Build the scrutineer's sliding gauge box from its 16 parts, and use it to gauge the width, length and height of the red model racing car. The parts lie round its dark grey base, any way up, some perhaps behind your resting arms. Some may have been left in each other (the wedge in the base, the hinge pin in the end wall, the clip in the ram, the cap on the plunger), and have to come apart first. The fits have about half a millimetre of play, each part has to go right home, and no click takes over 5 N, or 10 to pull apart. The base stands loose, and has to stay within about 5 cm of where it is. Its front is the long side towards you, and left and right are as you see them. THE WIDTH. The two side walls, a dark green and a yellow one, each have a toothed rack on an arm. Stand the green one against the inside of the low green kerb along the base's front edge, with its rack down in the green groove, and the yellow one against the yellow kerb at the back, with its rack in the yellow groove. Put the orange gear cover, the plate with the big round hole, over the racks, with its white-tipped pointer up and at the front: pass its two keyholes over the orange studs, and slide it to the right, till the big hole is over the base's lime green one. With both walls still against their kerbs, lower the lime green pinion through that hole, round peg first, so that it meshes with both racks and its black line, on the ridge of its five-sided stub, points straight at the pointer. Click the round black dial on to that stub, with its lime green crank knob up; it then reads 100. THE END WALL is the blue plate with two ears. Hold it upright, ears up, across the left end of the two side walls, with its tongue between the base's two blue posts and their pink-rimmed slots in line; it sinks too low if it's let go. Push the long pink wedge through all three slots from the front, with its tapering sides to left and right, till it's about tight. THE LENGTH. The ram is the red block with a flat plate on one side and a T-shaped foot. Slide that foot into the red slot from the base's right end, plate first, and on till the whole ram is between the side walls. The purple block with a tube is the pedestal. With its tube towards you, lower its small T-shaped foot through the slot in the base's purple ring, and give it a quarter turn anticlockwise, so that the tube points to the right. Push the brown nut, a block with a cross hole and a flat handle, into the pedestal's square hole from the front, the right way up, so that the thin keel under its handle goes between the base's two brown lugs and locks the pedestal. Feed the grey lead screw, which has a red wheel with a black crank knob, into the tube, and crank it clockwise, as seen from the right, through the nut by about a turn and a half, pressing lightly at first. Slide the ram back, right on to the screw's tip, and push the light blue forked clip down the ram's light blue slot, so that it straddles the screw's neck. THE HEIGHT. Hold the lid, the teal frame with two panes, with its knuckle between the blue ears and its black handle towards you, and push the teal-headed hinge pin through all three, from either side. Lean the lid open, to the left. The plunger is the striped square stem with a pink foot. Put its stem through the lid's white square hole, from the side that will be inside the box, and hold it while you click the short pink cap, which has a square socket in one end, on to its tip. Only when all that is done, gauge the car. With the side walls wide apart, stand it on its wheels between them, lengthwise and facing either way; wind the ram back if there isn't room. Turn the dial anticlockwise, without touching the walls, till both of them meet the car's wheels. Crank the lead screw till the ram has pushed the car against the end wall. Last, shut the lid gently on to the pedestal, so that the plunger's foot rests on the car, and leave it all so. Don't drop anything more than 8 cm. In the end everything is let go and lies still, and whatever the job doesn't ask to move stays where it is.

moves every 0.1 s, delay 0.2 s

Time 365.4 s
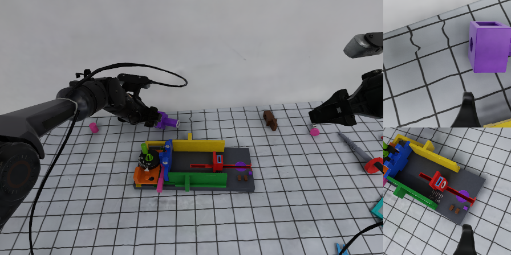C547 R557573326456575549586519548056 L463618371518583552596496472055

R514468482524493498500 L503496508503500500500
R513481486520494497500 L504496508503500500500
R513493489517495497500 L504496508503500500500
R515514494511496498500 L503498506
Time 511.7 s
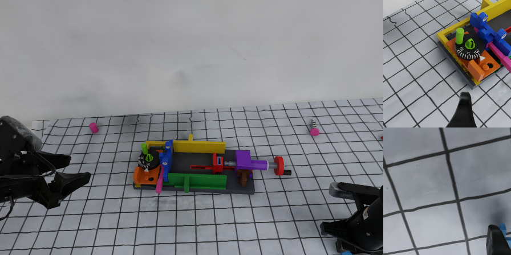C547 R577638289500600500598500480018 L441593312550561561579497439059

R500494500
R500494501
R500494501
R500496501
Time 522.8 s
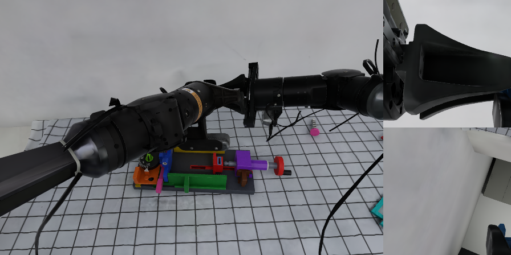C547 R508581349407525526482532407018 L505577347534545583407527523009

hold
R500500500500500500514
R500500500500500500514
R500500499500500500511
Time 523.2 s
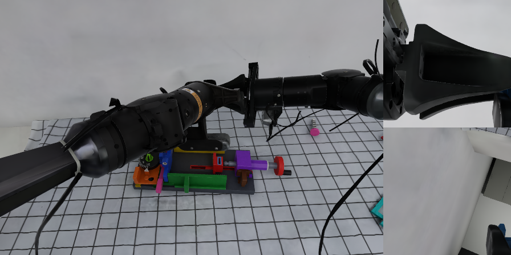C547 R508581349407525526482532407024 L505577347534544583407528523009

hold
R502500501
R502500501
R504499501
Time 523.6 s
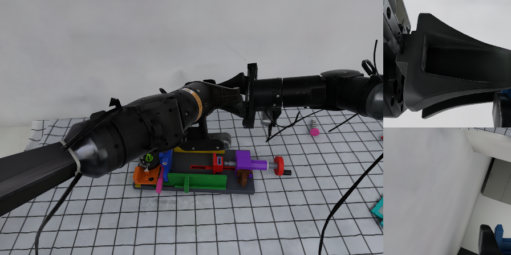C547 R507582348407525526483531407030 L505577347534544583407529522009

R507498500
R514496497
R520494496
R518494497
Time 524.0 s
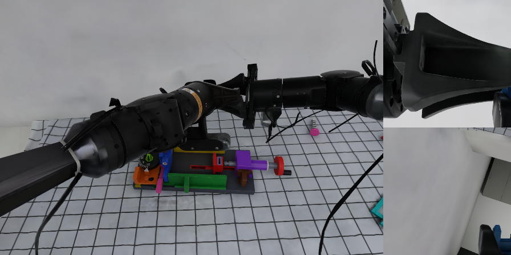C547 R508582348406525525483531406030 L504577347534545583407528523009

R516494497
R514494496
R514495496
R513495497
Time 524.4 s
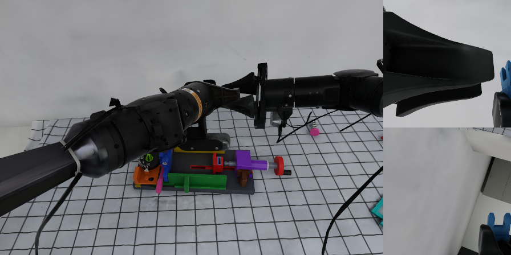C547 R514580346406525525483531406030 L504577347533545583407528523009

R512495497
R509496498
R509496498
R510496498
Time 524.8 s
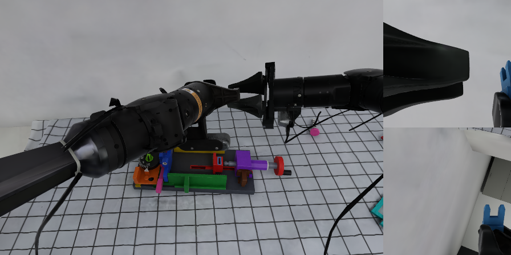C547 R516579346406524525483531406030 L504577347533545583407528523009

R509497498
R507497499
R504497499
R504498500
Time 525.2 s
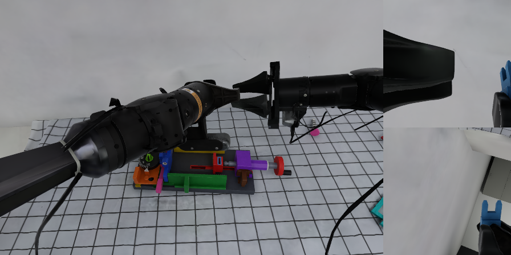C547 R518579345406524525483531406030 L504577347533545583407528523009

R503498500
R503498500
R502498500
R502499500
hold
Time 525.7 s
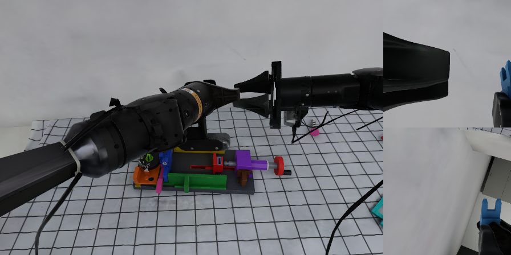C547 R519579345406524526482531407030 L504577347533545583407528523010

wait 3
R503499500503500498500
R506499500506500497500
R513499499512500494500
R518499499518500492500
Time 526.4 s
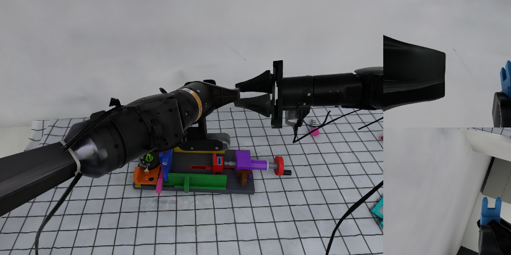C547 R520578345407525526483534408030 L504577347533545583407528523010

R522499498522499490506 L502509500498499501492
R523500498524499489506 L503518500496498503492
R521500498522499489506 L503532500493497505492
R518500497519499490500 L506544500490496507492
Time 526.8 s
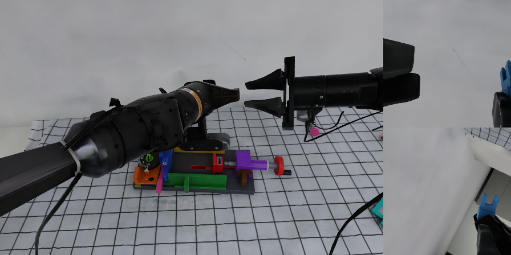C547 R527578344409528531488555417036 L504578348531546583406526521010

R516500498517499491500 L507551499489495508492
R515501498516499491500 L506553497489495509492
R515501498516499491500 L505553495489495510492
R515501498516499491500 L504553494489495510492
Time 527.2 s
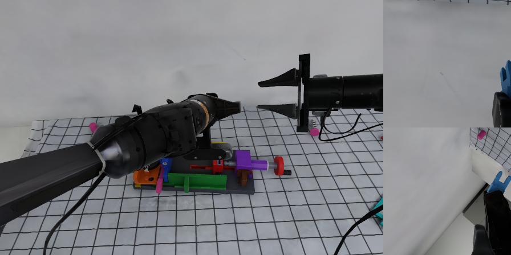C547 R532577343411530535494568427038 L504590347524555580403521514010

R511501500512499494500 L503538495492496507492
R511501499512499493505 L501538493492496507492
R512501498512499492505 L501541492492496509492
R513500497514499491500 L501547490491495510492
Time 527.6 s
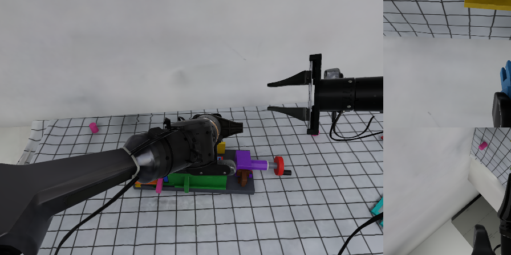C547 R536577342413532538502578438041 L505604346513565575401512508010

R516501496518498489500 L501550490492495509492
R519502495520498487500 L500549491493496507492
R521502494522498486505 L501538494495498504492
R521502494522497485506 L501529496497499503492
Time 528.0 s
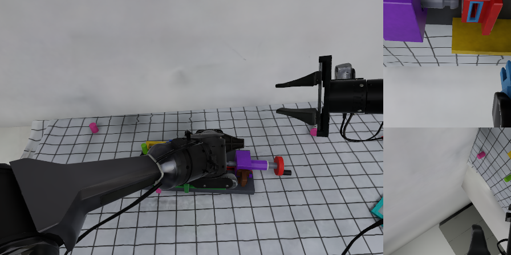C547 R541577340415534541510586451042 L505615343505571571400504502010

R520502493522497484506 L500520496
R520503493521497484500 L501514496
R519503492521497483500 L501512495
R519504493521497483500 L501511495
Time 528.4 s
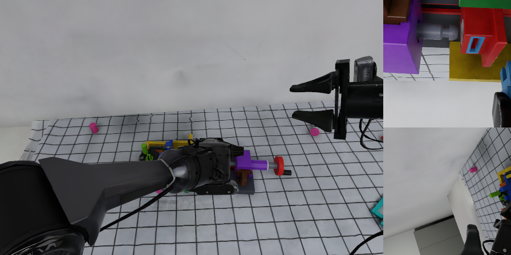C547 R548577337419537547526592472050 L504619343503571570400503500010

R519504492521496483505 L501511496
R519504493521496482505 L500511496
R518504492520496482505 L500510496
R517505491520496481500 L500507497
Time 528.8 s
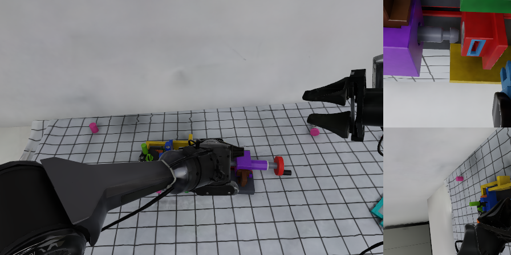C547 R554578334424539552542590493054 L505621343502572570400503501010

R517505491519496481500 L501503499
R518506491519496481500
R518506492519496481500
R517506492518496480500
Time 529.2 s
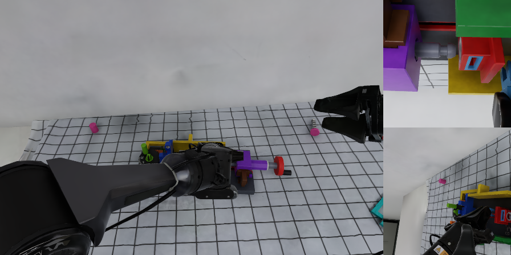C547 R559579329429543556560578516057 L504622342502572569400501501010

R516506491518495480500
R516507491517495479500
R516507491517495479500
R516507491517495479500
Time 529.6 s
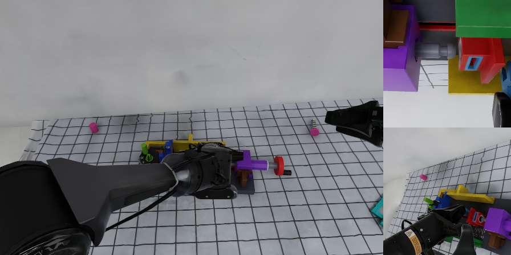C547 R563581326434545560571563531057 L504622342502572569400501501010

R516508491516495479500
R515508491516495479500
R514508491515495479500
R513508492514495480500
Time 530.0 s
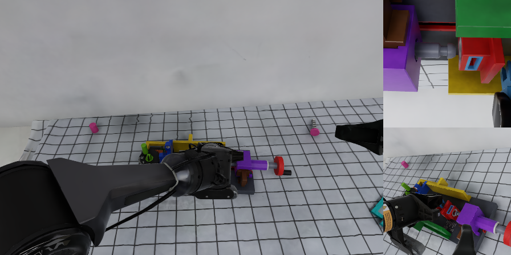C547 R568583321440548564580537547057 L504622342502572569400501501010

R511506495511497484500
R510506496509498486500
R510505497507498488500
R510505497507498488500
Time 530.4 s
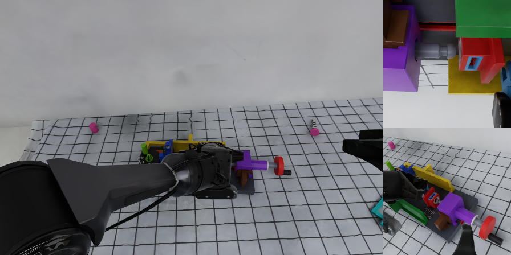C547 R570584318444550567582518555057 L504622342502572569400501501010

R510505497507498488500
R508505497506498489500
R508505498506498490500
R506503500504499493500
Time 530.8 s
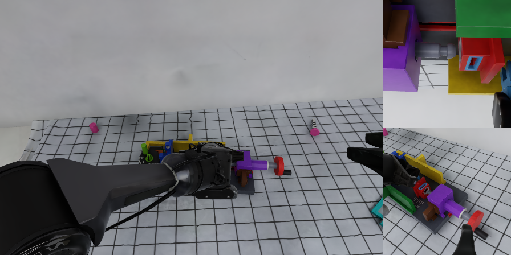C547 R572586316448551568581506558057 L504622342502572569400501501010

R505502501503500495500
R504501502502501497500
R504501503
R504501503
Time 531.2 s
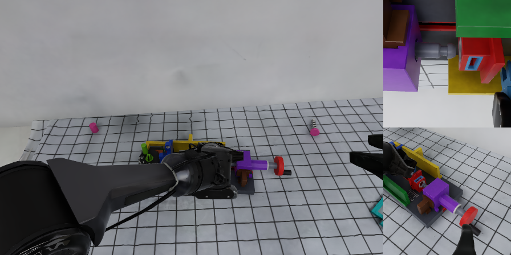C547 R572586316448551569580501560057 L504622342502572569400501501010

R504501503
R504501503
R502501502
hold
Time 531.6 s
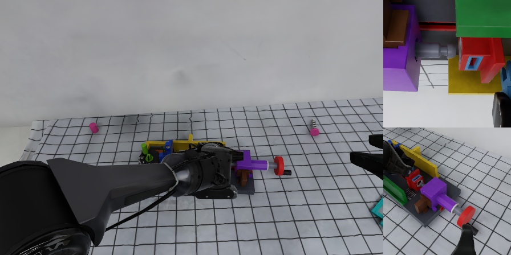C547 R573586316450552570581499559057 L504622342502572569400501501010

hold
hold
hold
L502502498500501500492
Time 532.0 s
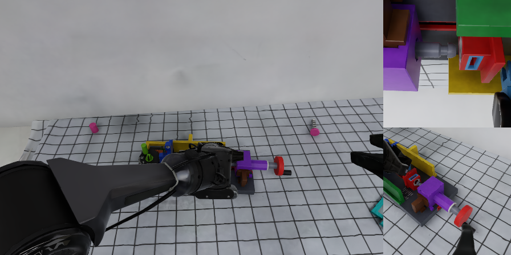C547 R573586316451552570581499558057 L505622342502572569400501501010

L503505496
L506505495
L509506494
L510505495
L511502497
L510499499
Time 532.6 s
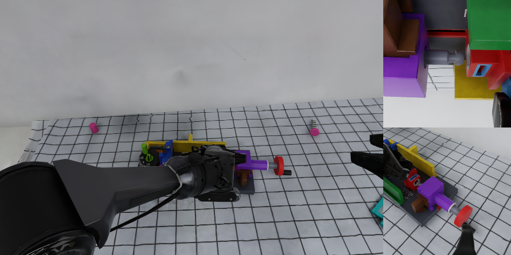C547 R573586316450552570581499558057 L508624341503573569400502503010

L508499499501500500492
L505500499
L504500498
L505500499
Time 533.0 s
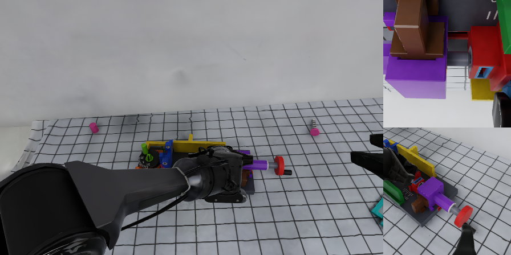C547 R573586316450552570581499558057 L511624341504572569400502504010

L504499499
L503500498
L502500498
L500501498
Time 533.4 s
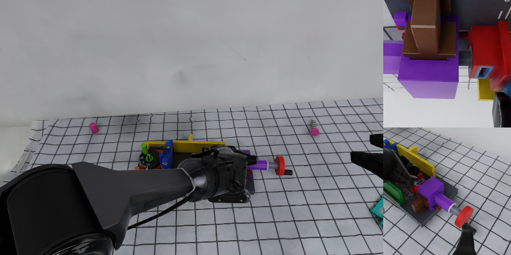C547 R573586316450552570581499558057 L512624341504572570400503504010

L500500498
L500500498
L500500498
L500500498
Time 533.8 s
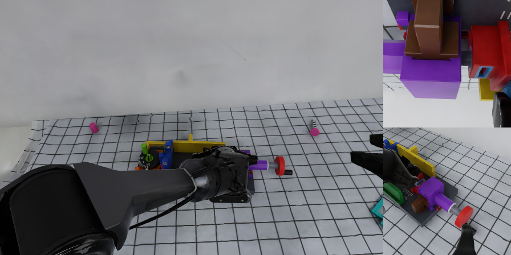C547 R573586316450552570581499558057 L512624341504572570400502503010

hold
hold
hold
hold
hold
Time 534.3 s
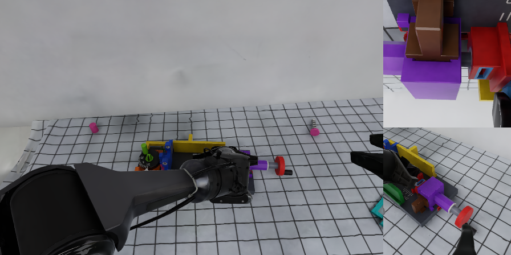C547 R573586316450552570581499558057 L512624340503572569400502503010

L498500500
L495500501
L493496501
L492491501
L492485501
L492480501
L492482501
L493484502
L494488503
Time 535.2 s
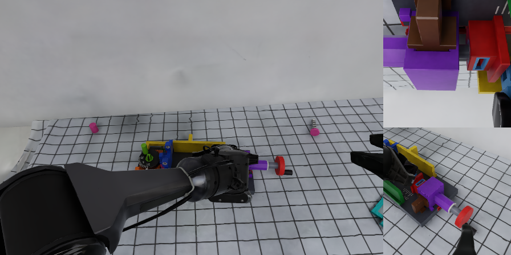C547 R573586316450552570581499558057 L512620340504573569400501504010

L495491503
L495492503
L495493504
L494493504
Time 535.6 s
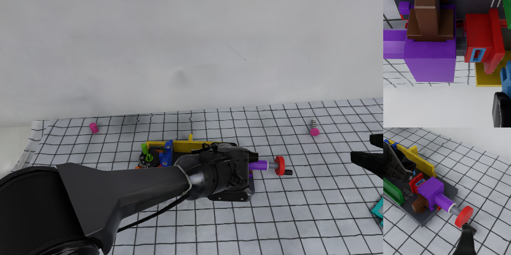C547 R573586316450552570581499558057 L512619339504573568400501504010

L495493504
L499494503
L504497501501500500492
L511499500
L515500499
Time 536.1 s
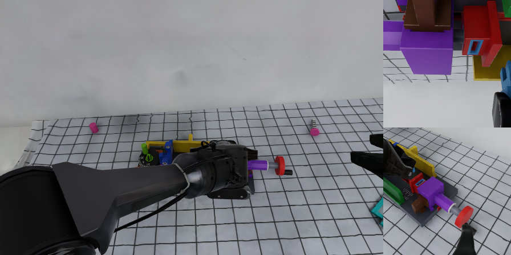C547 R573586316450552570581499558057 L512617341504572570400502503010

L515503498
L513507496
L511508496
L508508497
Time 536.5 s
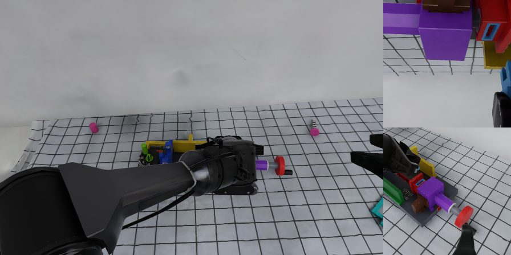C547 R573586316450552570581499558057 L515615341504571570400503503010

L506508497
L504507497
L503507497
L503510497
